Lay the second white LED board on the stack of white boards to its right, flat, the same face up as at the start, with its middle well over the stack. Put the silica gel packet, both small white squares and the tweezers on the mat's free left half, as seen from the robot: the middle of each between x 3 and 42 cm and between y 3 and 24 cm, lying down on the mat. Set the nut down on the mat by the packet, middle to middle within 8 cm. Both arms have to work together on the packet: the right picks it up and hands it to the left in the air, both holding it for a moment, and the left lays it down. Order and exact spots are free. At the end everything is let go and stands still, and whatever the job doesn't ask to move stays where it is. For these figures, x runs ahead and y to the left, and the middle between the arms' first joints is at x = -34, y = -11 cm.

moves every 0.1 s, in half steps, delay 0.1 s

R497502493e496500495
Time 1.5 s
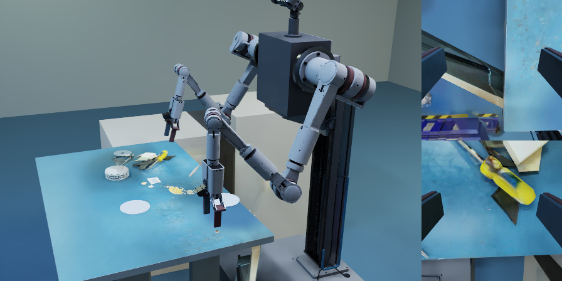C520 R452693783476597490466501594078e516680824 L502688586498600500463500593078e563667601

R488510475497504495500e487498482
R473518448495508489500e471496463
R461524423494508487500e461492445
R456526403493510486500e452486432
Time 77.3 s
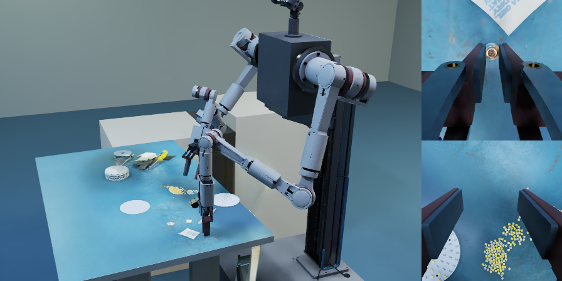C520 R481693683473590467422500562050e509674778 L497715617500600499477501597012e572671596

L500500500500500500513
L500500500500500500509
hold
hold
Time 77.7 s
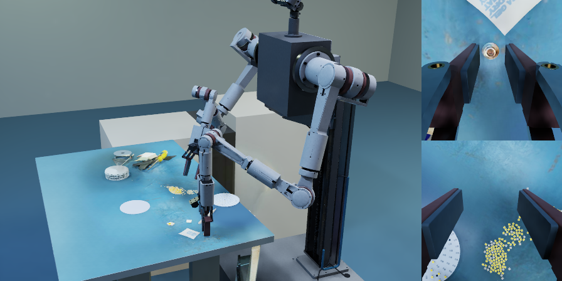C520 R481693683473590467422500562050e509674778 L497715618500600499478501598024e572671596

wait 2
L500492500
L500482500
L500476500500500500515
L498474501500500500515
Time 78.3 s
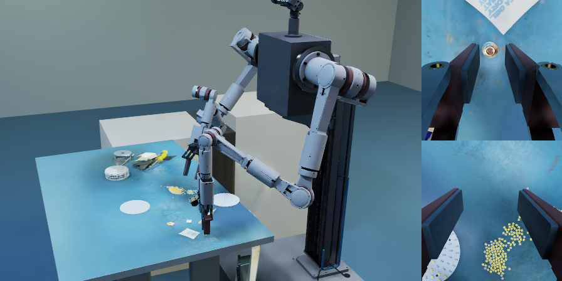C520 R481693683473590467422500562050e509674778 L496713618500600499478501598024e571670596

L498472501500500500510
L498478501
L503478501501500502517
L510476502501500502517
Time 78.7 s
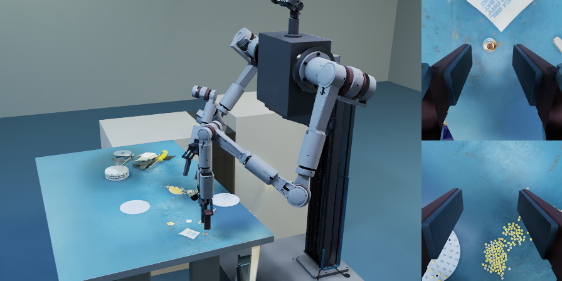C520 R481693683473590467422500562050e509674778 L496708618501600499478501598038e569669596

L507486501500500500511
hold
hold
hold
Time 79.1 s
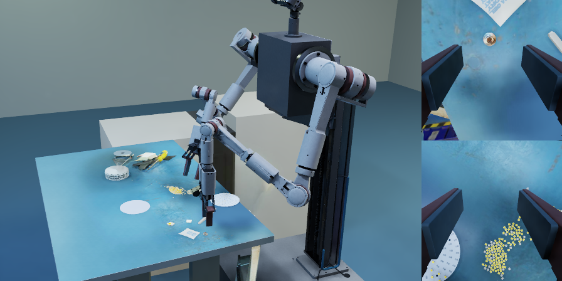C520 R481693683473590467422500562050e509674778 L498705618500600500478500598054e568669596

hold
R494500496e498498496
R478504486499496498500e496496495
R457508474499490498500e491492491
R435512465498486501500e488490488
R418516457496484500500e485486487
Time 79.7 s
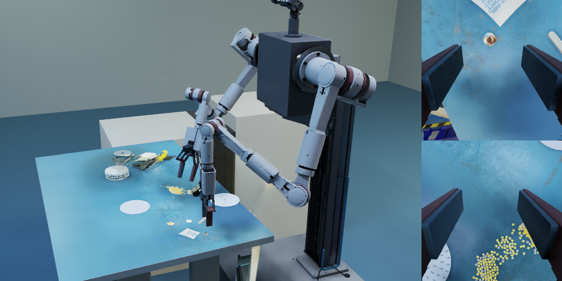C520 R474695679475590465418500557050e507672777 L498705618500600500478500598054e568669596

R408522455494484501500e482484486
R400524457492482502500e480482485
R397526460492482502500e479480483
R400530466492484502500e478478482
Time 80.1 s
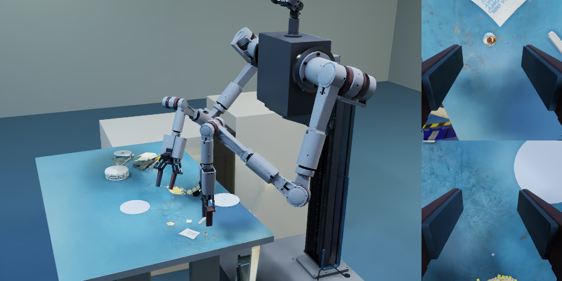C520 R454699670480588457411501545050e503669774 L498705618500600500478500598054e568669596

R407530471491484504500e481480483
R416528478491486504500e482482486
R429526481491490504500e482482486
R441524484493492503500e486484489
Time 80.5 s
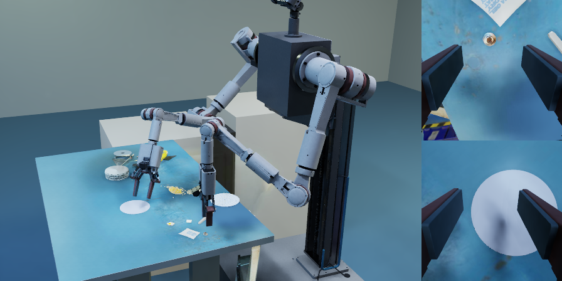C520 R436705664482585450406501534050e500665771 L498705618500600500478500598054e568669596

R460520490495494503500e489488490
R476512496e496494495
R493504499e498496496
hold
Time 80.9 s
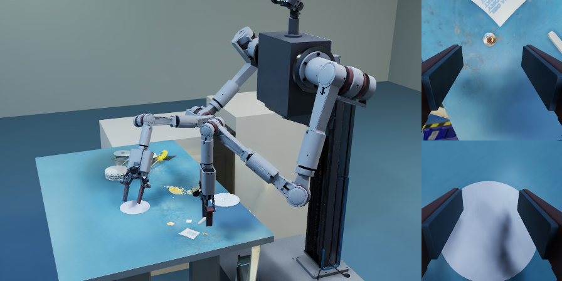C520 R427709661483582445405500530050e498663769 L498705618500600500478500598054e568669596

hold
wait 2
R496504491500500500491
R492510479500502500491
R496508482502502499494
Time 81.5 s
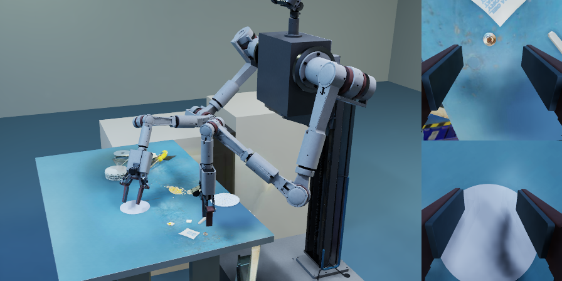C520 R426710661483582445405500530048e497663768 L498705618500600500478500598054e568669596

R497506484502502499490
R492508479500504500491
R495508485500502500494e486490498
R496506486500502500493e483490501
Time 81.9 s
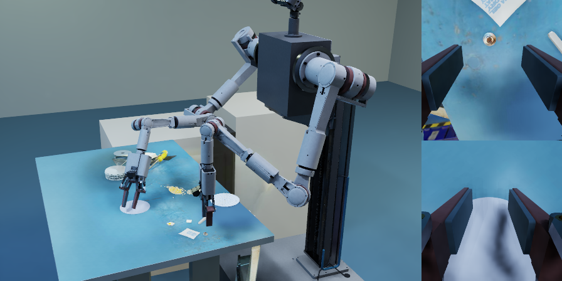C520 R425711655482582446405501532033e496660765 L498705618500600500478500598054e568669596

R491508486501502502493
R495508485502502499491
R496506486502502499495
R498502490500500500495
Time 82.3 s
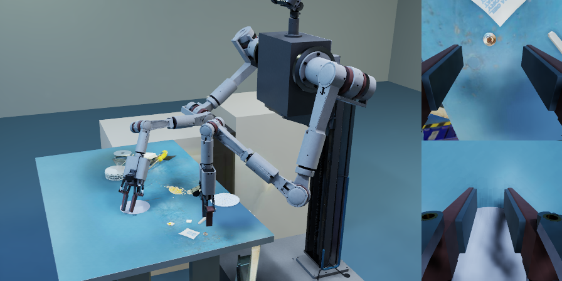C520 R424713653481582446406501534025e494657764 L498705618500600500478500598054e568669596

R499502494
R498506496
R499510498
R500512500e494502510
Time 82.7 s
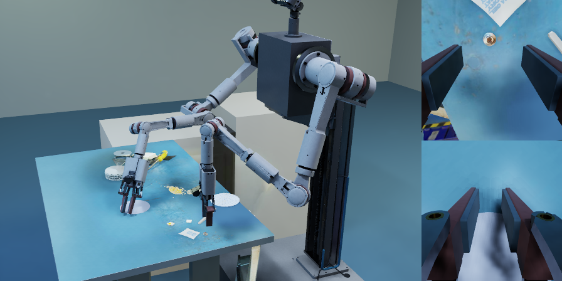C520 R423714652481582447406500534021e493656762 L498705618500600500478500598054e568669596

R501514502e492502511
R506508513503496501500
R513504523503490501500
R511502519502490499500
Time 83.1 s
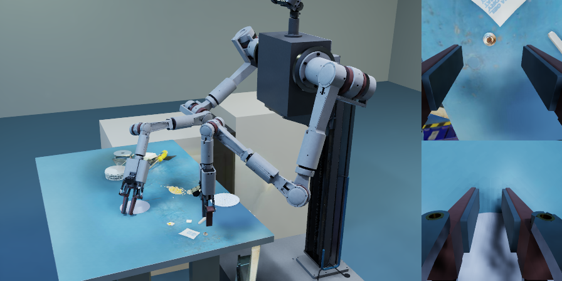C520 R424715652482582446405500531021e492657764 L498705618500600500478500598054e568669596

R512502521504488498500
R516502524504484500500
R514504524504482500500
R508504516504488498500
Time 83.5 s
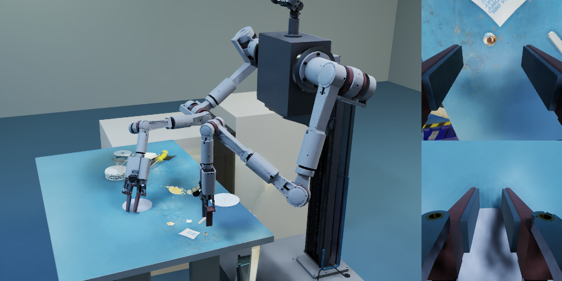C520 R428715656488584446402500521021e492658767 L498705618500600500478500598054e568669596

R506502517504490498500
R511502523506486499500
R510504526506484499500
R508504525506486499500
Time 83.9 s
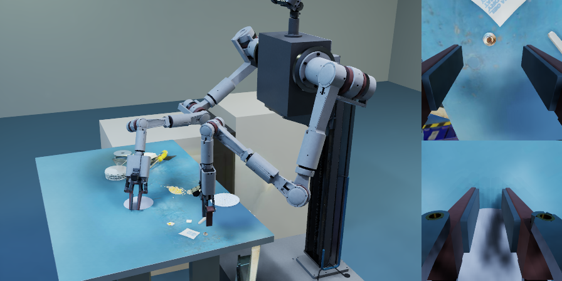C520 R430715660495585448400500510021e490657769 L498705618500600500478500598054e568669596

R507502528506488499500
R507500528504488500500e484498518
R506504531506488499500
R501504521504492500500
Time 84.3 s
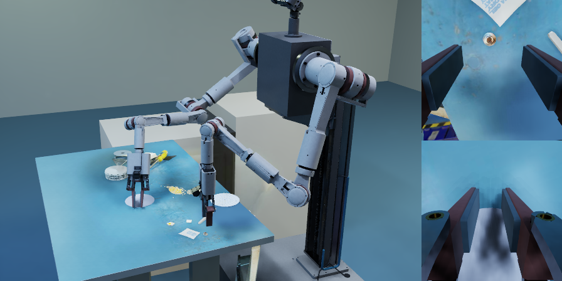C520 R432715665500587451400500501021e487657771 L498705618500600500478500598054e568669596

R501502521503494501500
R502502528503492501500
R501502530504492500500
R500502529504492500500
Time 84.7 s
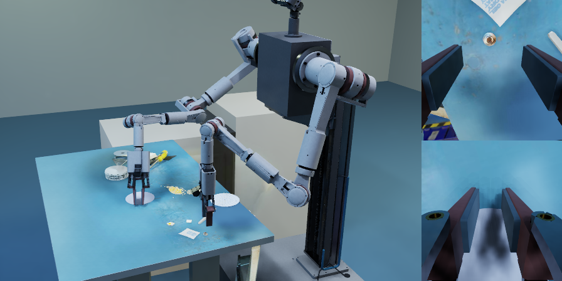C520 R432715671503588453400500493021e486657774 L498705618500600500478500598054e568669596

R500502518
R499502521
R498502528
R496502529500498500500
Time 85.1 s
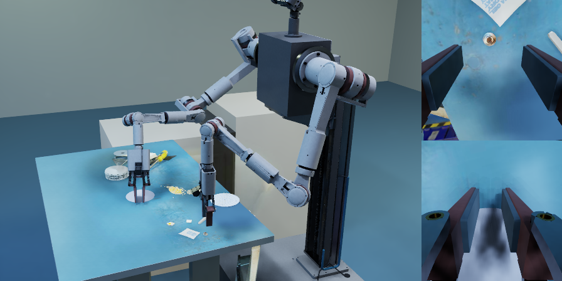C520 R432715676504589455400499490021e485658777 L498705618500600500478500598054e568669596

R497504530
R497502530
R498502528e508510512
R497504530502498499500e508510512
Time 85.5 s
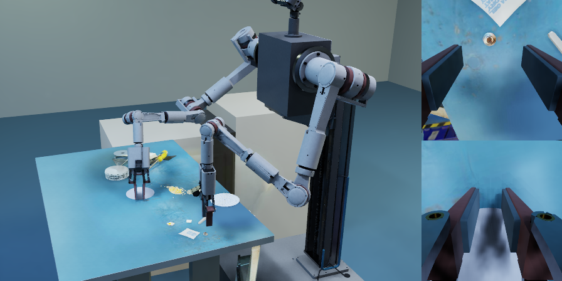C520 R432715682504589455401499489021e485660781 L498705618500600500478500598054e568669596

R499502516
R498502519
R498502528
R497504530
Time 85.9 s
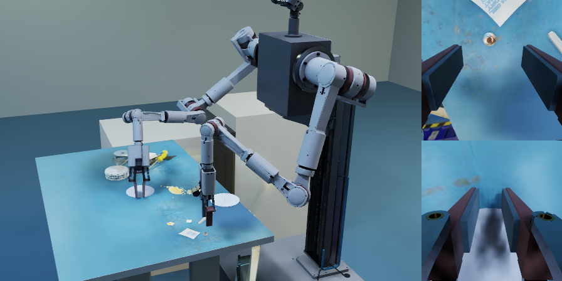C520 R431715686505589455401500488021e486661784 L498705618500600500478500598054e568669596

R497504530
R497502530
R496502529
R494502529
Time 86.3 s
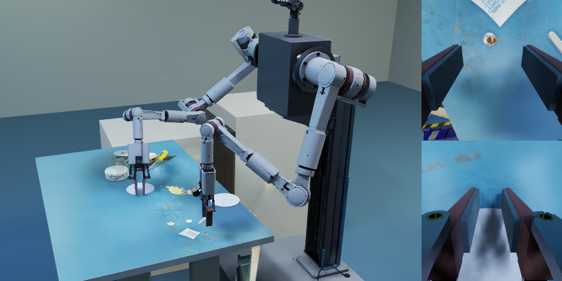C520 R431715692505589455401500488021e486663788 L498705618500600500478500598054e568669596

R497504526
R497502526
R496502529
R495504531
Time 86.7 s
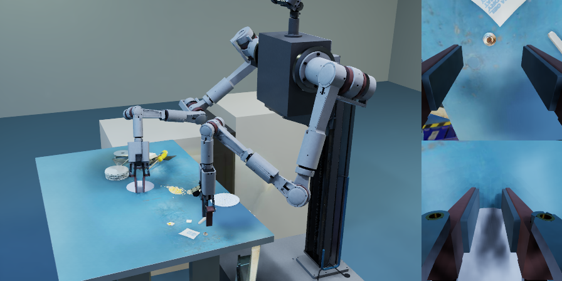C520 R430715697505589455401500488021e486664792 L498705618500600500478500598054e568669596

R496502529
R496502529
R498502528
R499502525
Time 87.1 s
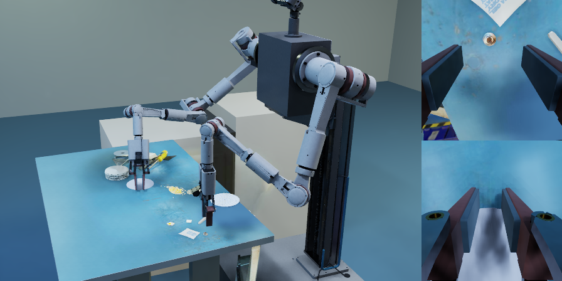C520 R429715703505589455401500488021e487665796 L498705618500600500478500598054e568669596

R498504523
R497502517
R498496505
R500494496
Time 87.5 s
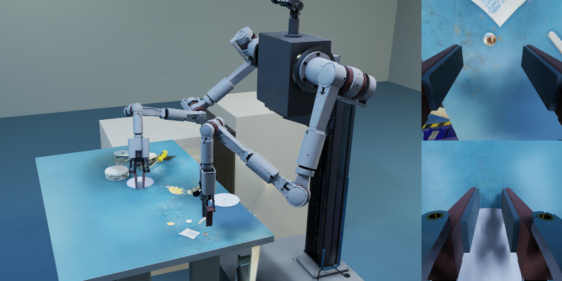C520 R429715707505589455401500488021e487666799 L498705618500600500478500598054e568669596

R501484493
R502478495
R499474503498500501536
R497474508498500501536
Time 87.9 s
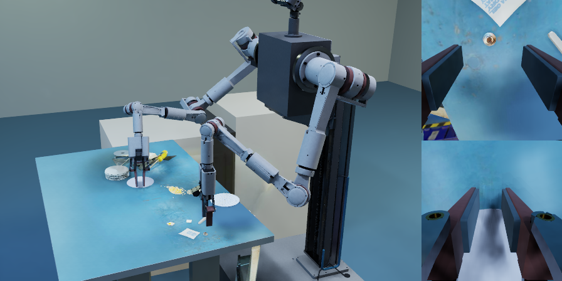C520 R429713707506590456401501488026e486665799 L498705618500600500478500598054e568669596

R497476508500500500524
R498486505500500500507
hold
hold
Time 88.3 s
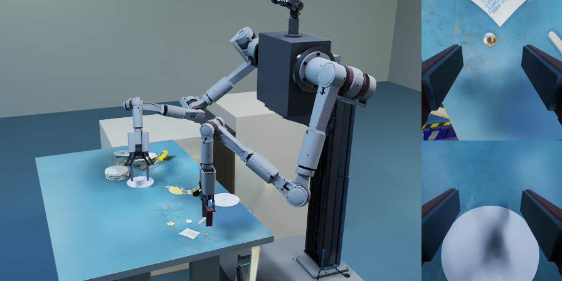C520 R429709709505590456401500488055e485665799 L498705618500600500478500598054e568669596

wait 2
R500502500502502499500e502500499
R498504501504508500500e504502498
R497506504504516500500e508506498
R496510506505522497500e513510498
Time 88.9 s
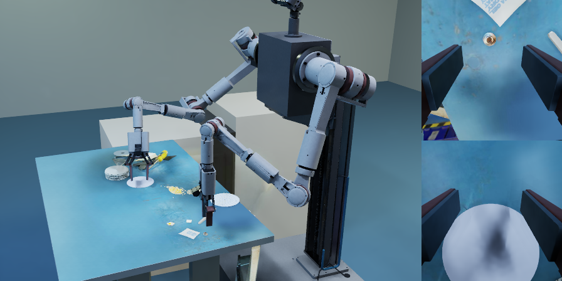C520 R428709709503590457400501493055e486665799 L498705618500600500478500598054e568669596

R495512509508528498500e513510498
R492510511506536499500e517512499
R490510511506540499500e519514498
R491510513506542499500e521514497
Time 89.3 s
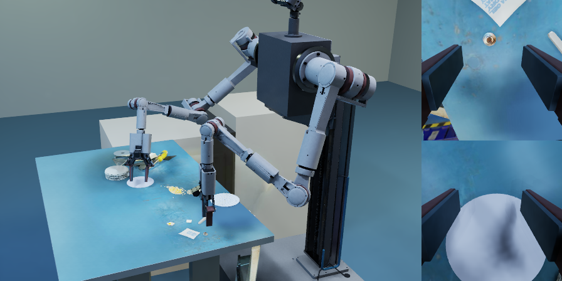C520 R427711711496592462401502514055e488667799 L498705618500600500478500598054e568669596

R490506511505546502500e522514496
R489504514504546503500e523514498
R487500515500546504500e523514498
R487498515497548504500e523514498
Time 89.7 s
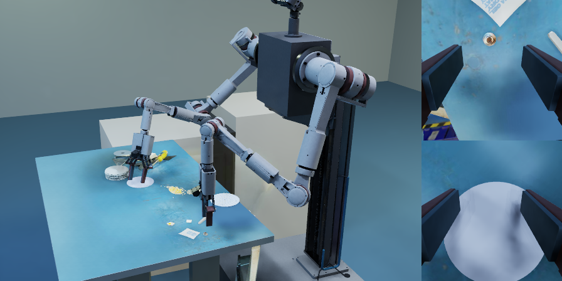C520 R423713715481593470414499552055e493670798 L498705618500600500478500598054e568669596

R489496514497546504500e521512497
R489492514495542504500e520510495
R491490513495536504500e519510498
R492492511495532504500e516508497
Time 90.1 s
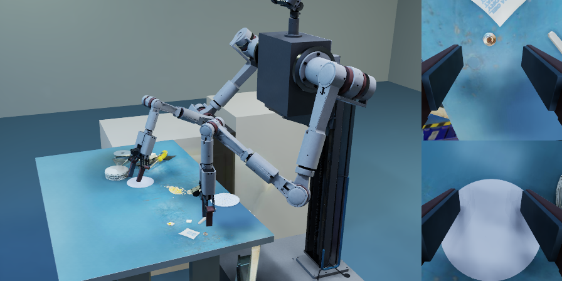C520 R421711718470592475434499575055e497673798 L498705618500600500478500598054e568669596

R493492508495526504500e514508498
R496494506495520503500e511506499
R497498504496512502500e507504501
Re503502501
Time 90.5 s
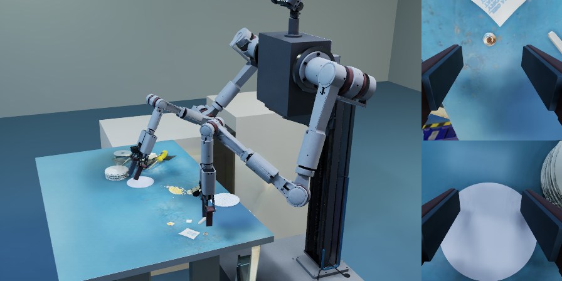C520 R419710720463590479451500587055e500674797 L498705618500600500478500598054e568669596

hold
hold
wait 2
R493504494500498500465
R483510488500498500465
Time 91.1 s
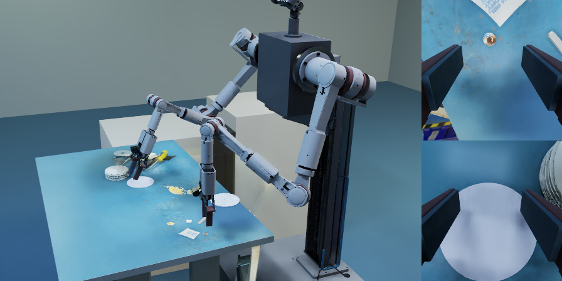C520 R419710720462590479452500588055e500674797 L498705618500600500478500598054e568669596

R481514487500498500476
R480512485500496500494
R482512484
R482512484500498500500
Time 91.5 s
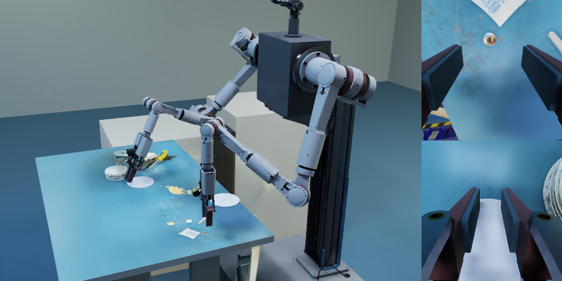C520 R414712717462590478451500587020e498673795 L498705618500600500478500598054e568669596

R487510491
R495508498
R499510498
R500512500
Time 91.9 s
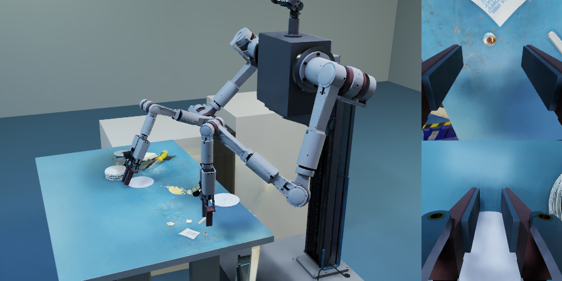C520 R412714715462590478450500587020e497672794 L498705618500600500478500598054e568669596

R500512500
R511508508
R520502515
R516502510
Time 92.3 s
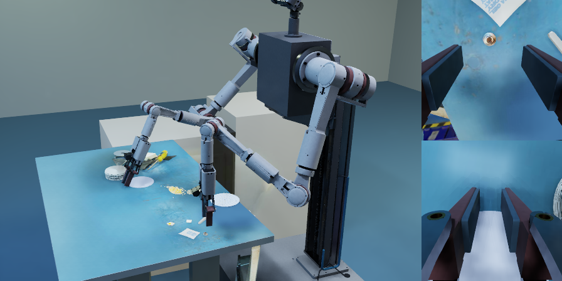C520 R413715715461589477450500586020e498673795 L498705618500600500478500598054e568669596

R516502510
R522502514
R525504515
R525504515
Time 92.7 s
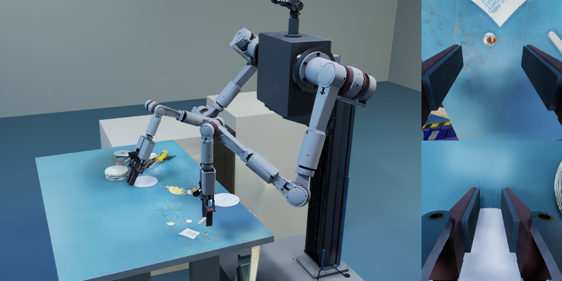C520 R417715717461589477450500586020e501675797 L498705618500600500478500598054e568669596

R523502516
R523502516
R526504517
R519504513
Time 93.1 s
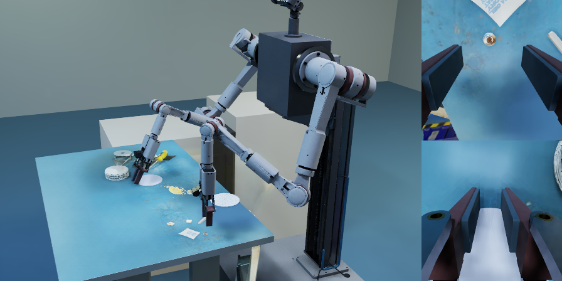C520 R422715720461589477450500586020e505677801 L498705618500600500478500598054e568669596

R518502514502504499500
R521502517502506499500
R525502515500506500500
R526502517500506500500
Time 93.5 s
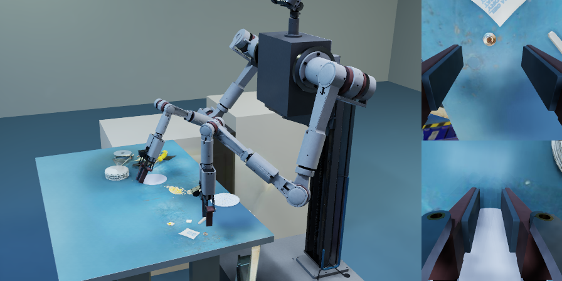C520 R426715723461589478452500588020e508679803 L498705618500600500478500598054e568669596

R524502518500506500500
R524502518500508500500
R525504519500508500500
R516502510
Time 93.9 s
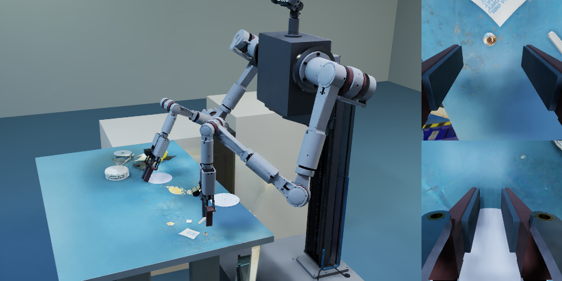C520 R431715726459589480457501590020e512680805 L498705618500600500478500598054e568669596

R519504511502502499500
R524502513502504499500
R527502514499506498500
R527502514
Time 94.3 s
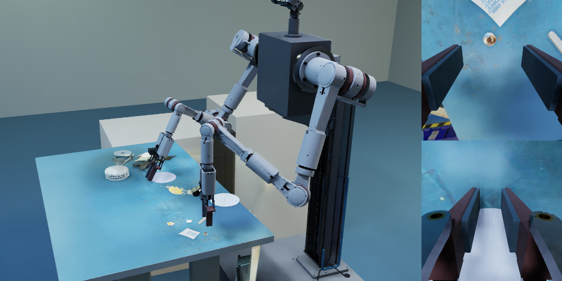C520 R435715729459589482459500591020e515682806 L498705618500600500478500598054e568669596

R525502515500504500500
R527502516502506499500
R527502514502506499500
R517502508
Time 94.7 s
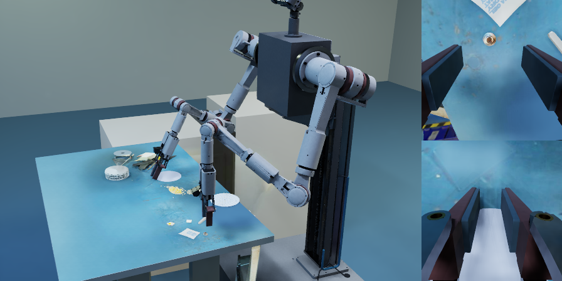C520 R440715732458589483463500593020e519683808 L498705618500600500478500598054e568669596

R519502507
R525502510
R527502511
R526500512
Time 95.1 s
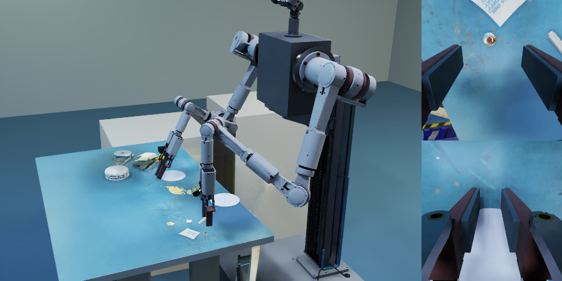C520 R445715734458589484464500593020e523684810 L498705618500600500478500598054e568669596

R527502511
R527502511500502500500
R527502511
R516502506
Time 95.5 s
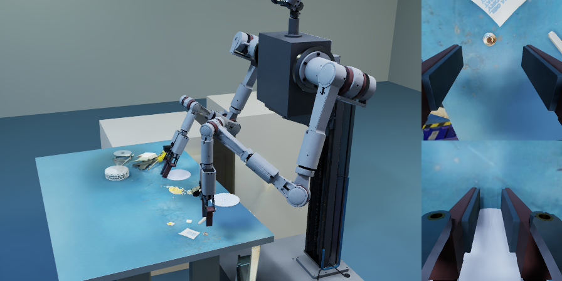C520 R451715737458589484465500594020e527685813 L498705618500600500478500598054e568669596

R517502508
R525500510501500497500
R527502511
R527502510501500497500
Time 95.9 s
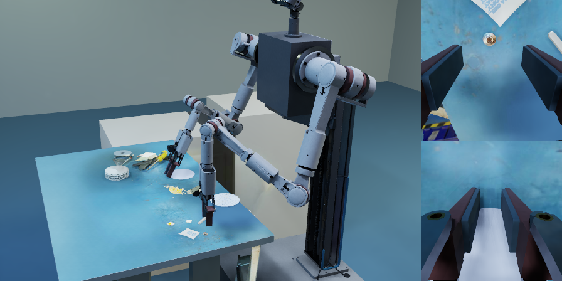C520 R455715738458590484465500594020e530685814 L498705618500600500478500598054e568669596

R527502511502500495500
R527502511
R527500510501502497500
R522502509
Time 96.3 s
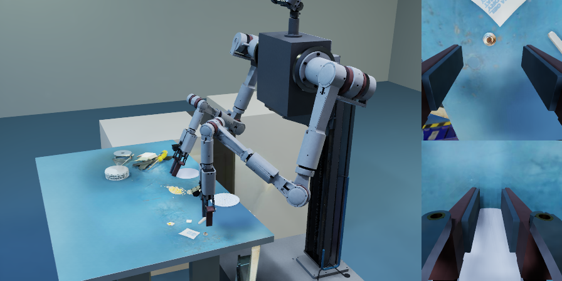C520 R460715740460591485465500594020e532686816 L498705618500600500478500598054e568669596

R521502508502500495500
R527502510504500489500
R527500510504500489500
R527500510504500489500
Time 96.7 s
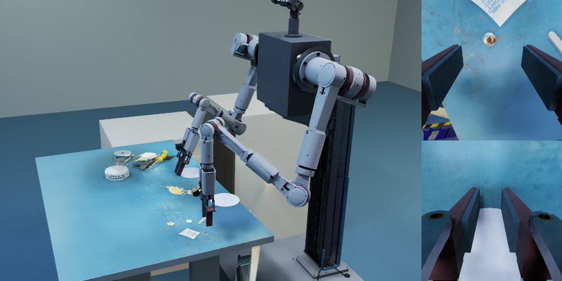C520 R465715743465593487466500594020e533686815 L498705618500600500478500598054e568669596

R527502511504500489500
R525500510504500489500
R526500508505500491500
R527502510503500492500
